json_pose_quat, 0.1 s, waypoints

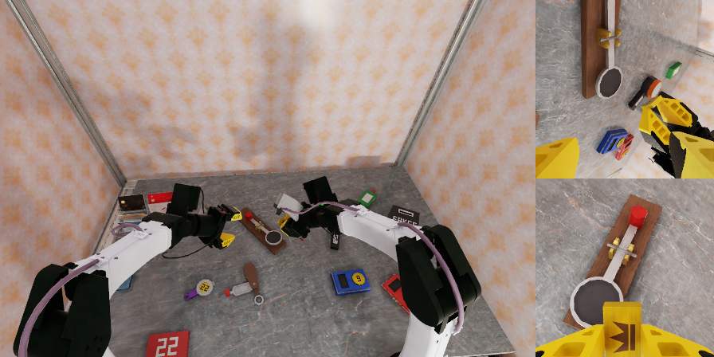R 420 -70 109, 38 57 -73, 88 -46 11, 22. L 390 87 149, 33 -70 -63, 56 -40 73, 56. Camera -49 8 800, 69 -3 -72, -6 -100 -1
{"right": {"position": [0.420, -0.070, 0.109], "rotation": [0.147, -0.785, -0.498, -0.337], "gripper": 0.022}, "left": {"position": [0.390, 0.087, 0.149], "rotation": [0.427, 0.836, 0.345, 0.023], "gripper": 0.056}}

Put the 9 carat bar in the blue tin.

{"right": {"position": [0.436, -0.078, 0.156], "rotation": [0.212, -0.713, -0.443, -0.501], "gripper": 0.016}, "left": {"position": [0.413, 0.032, 0.166], "rotation": [0.559, 0.801, 0.211, 0.022], "gripper": 0.057}}
